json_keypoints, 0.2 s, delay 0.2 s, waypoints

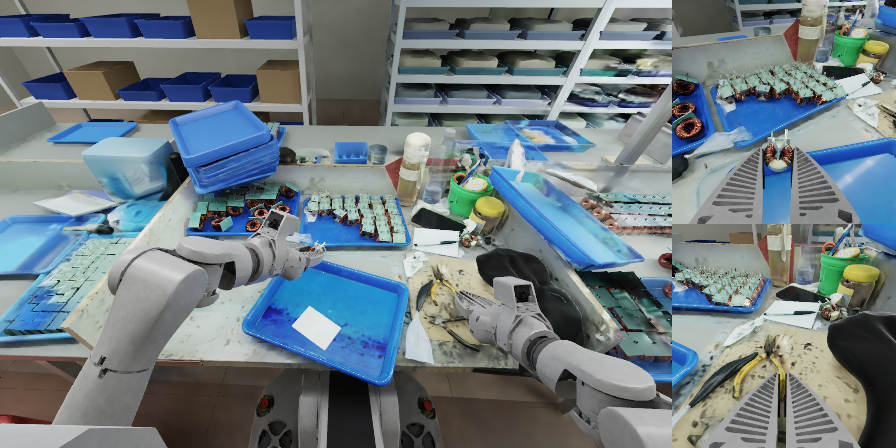R 274 -271 20, 81 8 -58, 10 -99 0, 7. L 361 90 77, 68 -38 -62, -49 -87 0, 38. Base. Camera -109 27 580, 75 1 -66, 1 -100 0
{"right": {"points": [176.9, -280.3, 89.7, 272.5, -257.2, 19.7, 275.3, -283.9, 19.8]}, "left": {"points": [279.0, 136.1, 152.3, 346.3, 64.7, 77.4, 374.8, 115.2, 77.4]}, "base": [0.0, 0.0, 0.000]}

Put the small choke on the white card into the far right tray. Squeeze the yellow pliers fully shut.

{"right": {"points": [177.6, -280.7, 90.5, 273.0, -260.3, 19.9, 275.1, -280.2, 19.7]}, "left": {"points": [304.7, 128.8, 152.2, 385.5, 79.1, 78.0, 394.1, 97.2, 78.0]}, "base": [-0.5, 0.3, -0.001]}
